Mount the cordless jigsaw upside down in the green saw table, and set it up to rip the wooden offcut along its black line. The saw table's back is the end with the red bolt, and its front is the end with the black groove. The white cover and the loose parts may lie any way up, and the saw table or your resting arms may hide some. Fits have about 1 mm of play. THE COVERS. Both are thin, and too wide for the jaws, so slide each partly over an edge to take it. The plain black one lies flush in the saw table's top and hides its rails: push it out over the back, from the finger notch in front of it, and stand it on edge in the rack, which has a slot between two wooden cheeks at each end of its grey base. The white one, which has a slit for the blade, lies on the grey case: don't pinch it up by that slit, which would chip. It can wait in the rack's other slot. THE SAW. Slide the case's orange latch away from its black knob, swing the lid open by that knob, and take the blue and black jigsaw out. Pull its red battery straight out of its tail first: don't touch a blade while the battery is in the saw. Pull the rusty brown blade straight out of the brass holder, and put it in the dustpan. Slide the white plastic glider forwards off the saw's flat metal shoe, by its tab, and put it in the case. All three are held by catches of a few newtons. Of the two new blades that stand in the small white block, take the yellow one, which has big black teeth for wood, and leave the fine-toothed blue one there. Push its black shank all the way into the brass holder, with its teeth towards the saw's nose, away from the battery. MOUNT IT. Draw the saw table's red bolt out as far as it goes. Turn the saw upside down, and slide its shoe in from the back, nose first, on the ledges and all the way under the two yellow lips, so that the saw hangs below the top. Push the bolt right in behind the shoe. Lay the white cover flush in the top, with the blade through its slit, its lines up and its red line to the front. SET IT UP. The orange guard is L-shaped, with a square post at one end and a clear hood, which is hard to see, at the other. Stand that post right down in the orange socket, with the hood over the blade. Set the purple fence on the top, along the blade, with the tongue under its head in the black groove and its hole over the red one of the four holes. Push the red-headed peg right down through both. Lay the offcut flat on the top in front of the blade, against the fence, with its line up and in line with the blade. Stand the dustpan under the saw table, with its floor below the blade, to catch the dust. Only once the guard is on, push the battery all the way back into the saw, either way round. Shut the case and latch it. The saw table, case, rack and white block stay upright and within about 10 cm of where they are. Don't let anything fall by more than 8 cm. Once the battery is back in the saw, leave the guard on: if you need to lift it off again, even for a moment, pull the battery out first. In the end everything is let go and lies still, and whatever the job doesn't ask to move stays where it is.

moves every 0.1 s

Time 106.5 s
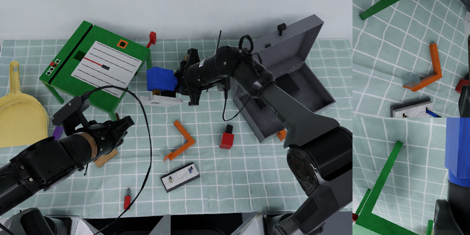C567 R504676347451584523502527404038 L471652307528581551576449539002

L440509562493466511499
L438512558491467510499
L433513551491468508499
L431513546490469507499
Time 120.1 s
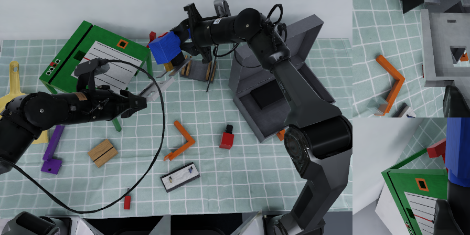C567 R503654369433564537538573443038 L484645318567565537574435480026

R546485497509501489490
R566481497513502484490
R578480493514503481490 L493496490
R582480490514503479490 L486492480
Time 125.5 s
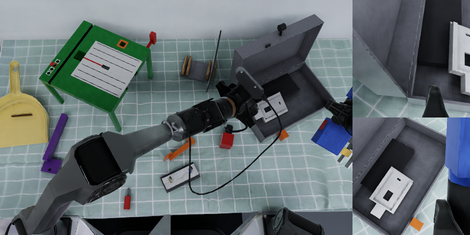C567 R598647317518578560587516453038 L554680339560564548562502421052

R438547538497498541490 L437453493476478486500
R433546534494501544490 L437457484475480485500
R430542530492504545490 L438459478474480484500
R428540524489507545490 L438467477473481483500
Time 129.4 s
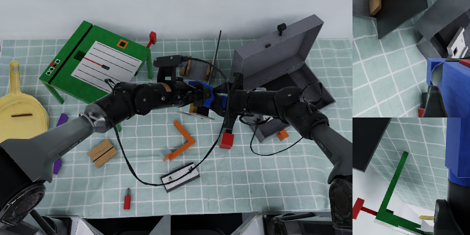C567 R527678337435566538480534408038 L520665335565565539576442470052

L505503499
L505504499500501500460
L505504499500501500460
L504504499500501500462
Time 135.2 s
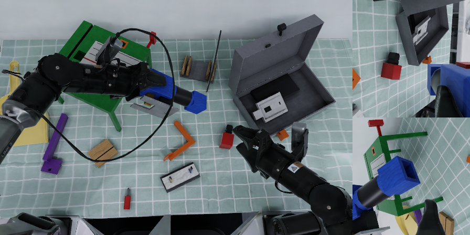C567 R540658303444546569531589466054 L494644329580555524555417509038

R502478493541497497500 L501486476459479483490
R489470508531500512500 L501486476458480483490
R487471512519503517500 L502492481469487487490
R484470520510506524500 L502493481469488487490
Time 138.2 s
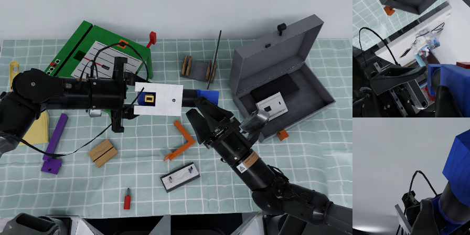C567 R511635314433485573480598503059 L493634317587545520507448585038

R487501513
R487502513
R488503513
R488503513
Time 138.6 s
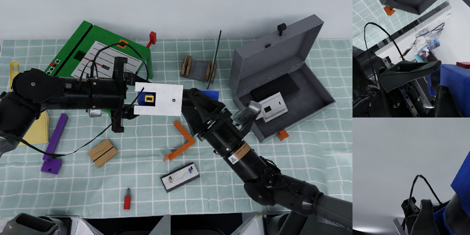C567 R508634317433485572481598503059 L493634317587545520507448585038

R492503508
R495503504
R498504502
R499505502
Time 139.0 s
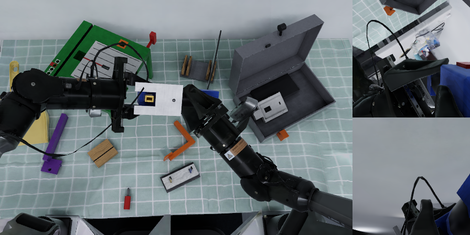C567 R506634319433485572480598503059 L493634317587545520507448585038

R499506501
R499506501
R499505501
R499503500
R499502500
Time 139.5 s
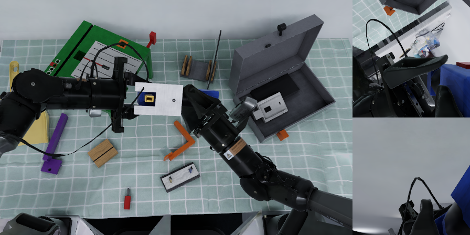C567 R506635320433486572481598502059 L493634317587545520507448585038

hold
hold
hold
hold
hold
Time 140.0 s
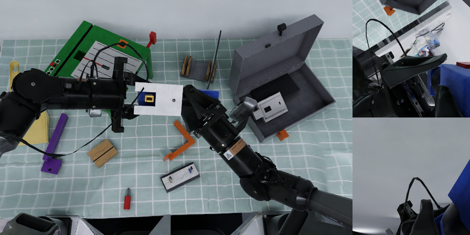C567 R505635320432486572481598501059 L493634317587545520507448585038

R500500500501500500460
R500500500501500500460
R501500500501500500460
R501500499501500500464
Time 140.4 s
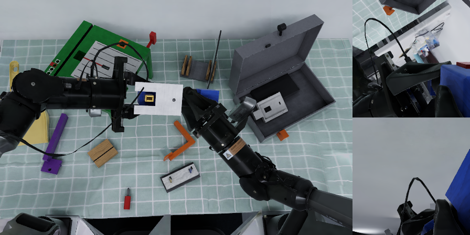C567 R505635320433486572481598501038 L494634317587545521507448585038

R501500499501500500464
R501500499501500500464
L499501500500500500525
L499501500500500500525
L500501500500500500521
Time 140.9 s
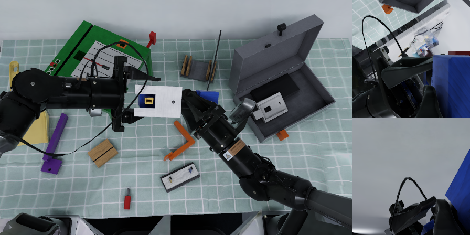C567 R505637319432488573484599501038 L494633317587544521506448585060

R500494500 L499502499
R500490500501500503490 L499503499
R500490500501500503490 L499503499
R500491500501500503490 L499503499
R500491500501500503490 L499503499
R500492500 L499502499
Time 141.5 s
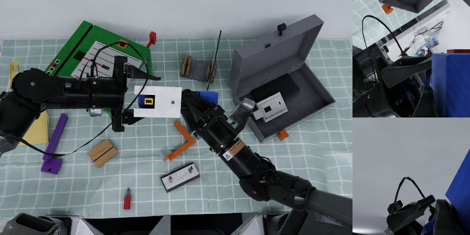C567 R505637319432488572484599501038 L494633317587544521506448585062

R501494500 L500502499
R501496500
R501498500
hold
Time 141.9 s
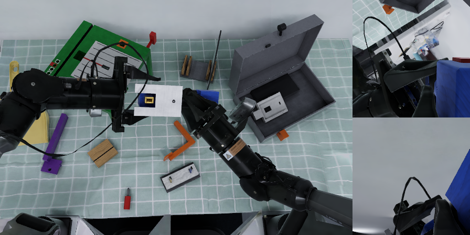C567 R505636319432487572482598501038 L494634317587544521506448585062

hold
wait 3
L488497499502500502500
L476493497504500504500
L465499500513502513500
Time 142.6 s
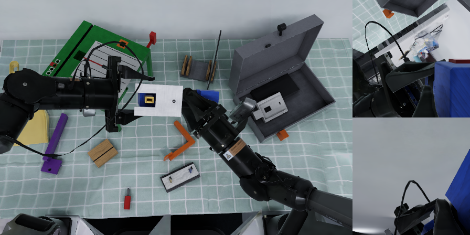C567 R505636319432487572482598501038 L491633317586546522507447585062

L460506503522504520500
L455510508529505528500
L451510510532505531500
R497511507495502500490 L447508511531506534500
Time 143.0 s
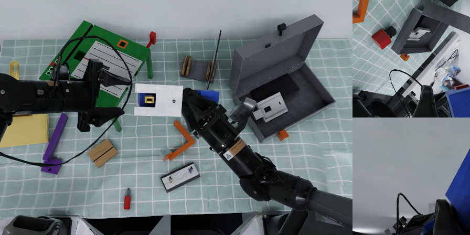C567 R505636319432487572482598501038 L475637318571562533531430565062

R494521514490504500490 L445505511530506535500
R492541525482509500490 L442502512529506537500
R491558532476512499490 L441499511528506538500
R494572533473515498490 L438494510526506540500
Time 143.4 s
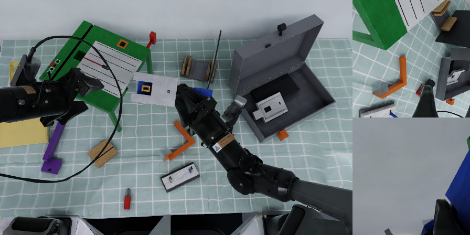C567 R504644326438496579481598490038 L459639320550573546559432543062

R496579531472516497490 L436490509524506540500
R499584524472517496490 L433490504521505542500
R502586520472518496490 L432490500519505543500
R505580513475517496490 L433494494516505543500
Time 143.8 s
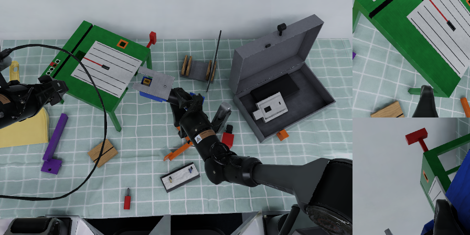C567 R503668335455521587479592467038 L437637320520577561587458524062

R506573508478516496490 L433499489514505543500
R499554503485511496490 L445502488510504536500
R492538502490506497490 L456503488507504530500
R484523501494502497490 L474500494504502518500
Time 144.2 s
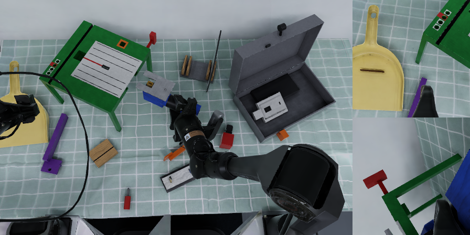C567 R503686339469537587475586455038 L419639315493572569599495516062

R480515501496500498490 L487498499503501510500
R485512499496499497490 L495496502502500504500
R493512497497499497490 L497496503
R498512496497499497490 L498497503
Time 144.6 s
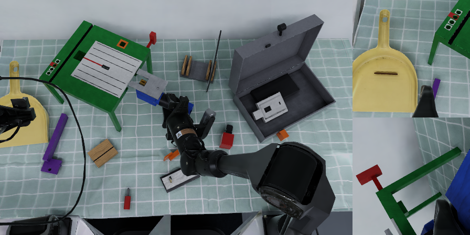C567 R498687340470538587475585454038 L415639314488571569599503515062

R500511495497499497490 L499497503
R500510495497499498490 L499497503
R500509496497499498490 L499498502
R500509496497499498490
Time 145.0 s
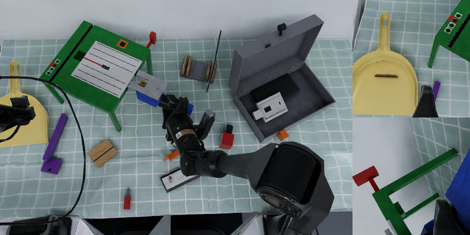C567 R498688339470539587475585453038 L415639315487570570599503515062

R500507496498499498490
R500505498
R500502499
hold
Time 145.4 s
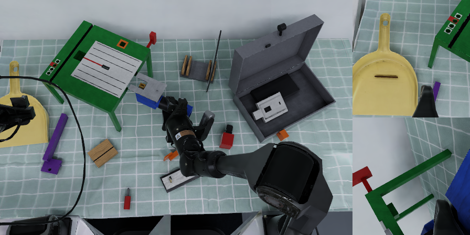C567 R498689339470541586477585452038 L415638315487570570599503515062

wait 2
L509501508499500496500
L517502516498500493500
L533504526496499489500
L544508534494498487500
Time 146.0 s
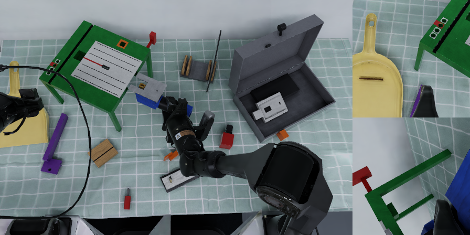C567 R498689339470541586477585452038 L420638319492571570599497515062

L555510535494497487500
L560511533494496488500
L565512528495496489500
L567512523496496490500
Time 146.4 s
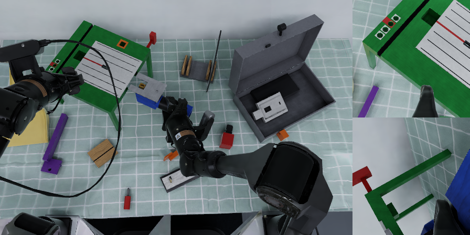C567 R498689339470541586477585452038 L439642331500576565597484518062

L569512516497496491500
L570512511498496492500
L571513504499497493500
L570513499500497494500
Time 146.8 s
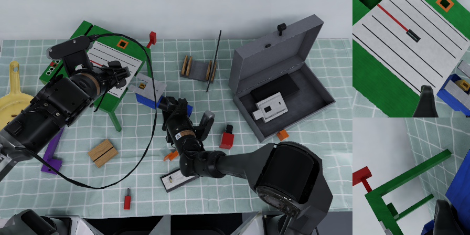C567 R498689339470541586477585452038 L463645336506577564595475521062

L567513494500498494500
L564512490501498494500
L552510488501498495500
L541508489501498496500
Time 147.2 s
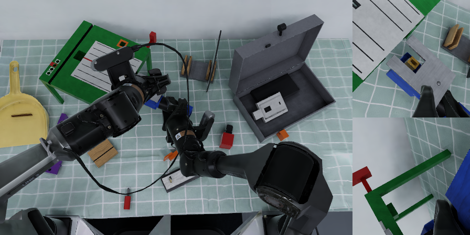C567 R498690339470541586477585452038 L487649333512575565592467522062

L523505493
L510504496
L501503498
L499503499
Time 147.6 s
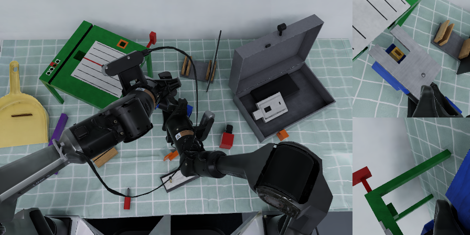C567 R498690339470541586477585452038 L491650332513574566591464522062

L499503499
L499503499
L499502498
L499501499
hold
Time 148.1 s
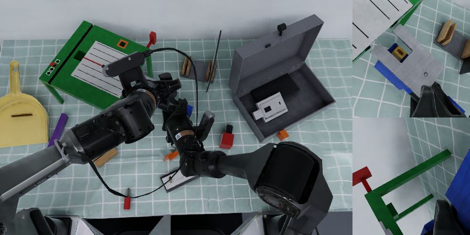C567 R498690339470541586477585452038 L491650332512575566591466523062

hold
hold
R500502500
R499503501501501499490
R498503501
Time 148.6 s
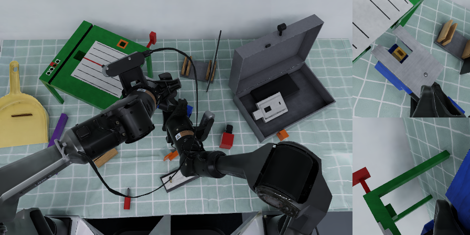C567 R498690339470541586478585452038 L491650332511575565591466523062

R498501501
R498497501
R498496502
R498495502
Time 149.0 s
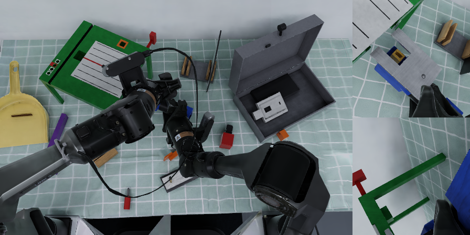C567 R498691338471542586478585451038 L491650332511575565591466523062

R498496502
R498496502
R498497502
R498498501
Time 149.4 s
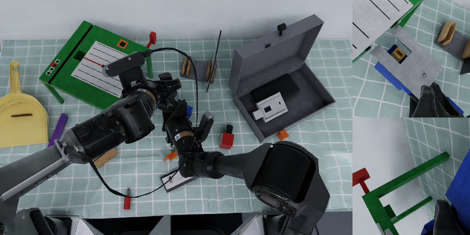C567 R498691339471541587478585453038 L491650332511575565591466523062

hold
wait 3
R499500501
hold
R498500501
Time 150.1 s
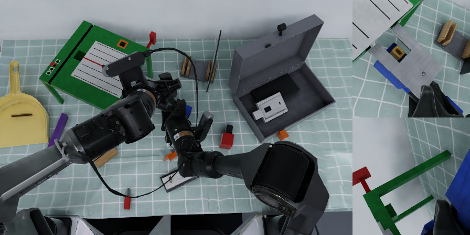C567 R497690339471540587477585453038 L491650332511575565591466523062

R498500501
R497501502
R497501502
R497501501
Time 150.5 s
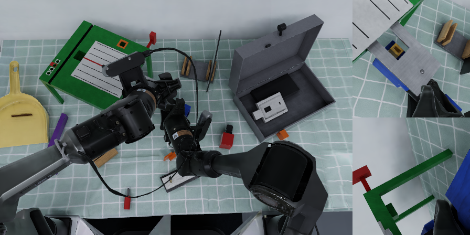C567 R497690340471540587477585453038 L491650332511575565591466523062

hold
R499502498
R499503497
R498503496
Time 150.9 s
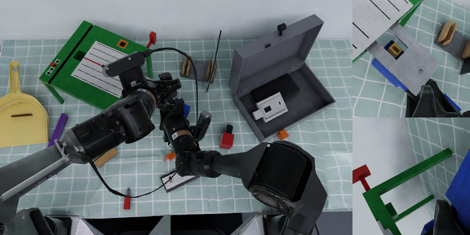C567 R496690339471540587477585453038 L491650332511575565591466523062

R498503496
R500502500
R501502504
R500501505
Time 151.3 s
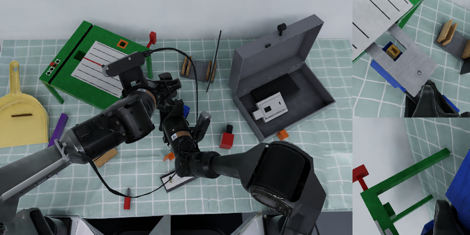C567 R496691339471540587477585453038 L491650332511575565591466523062

R497500504
R498500503
R499500502
hold
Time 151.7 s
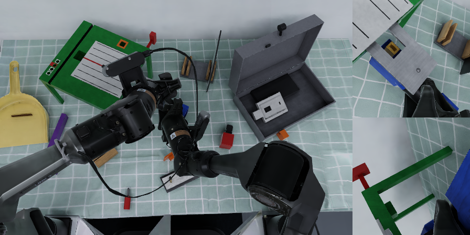C567 R495690340471540587477585453038 L491650332511575565591466523062

R500502501
R500502501
R500502501
hold
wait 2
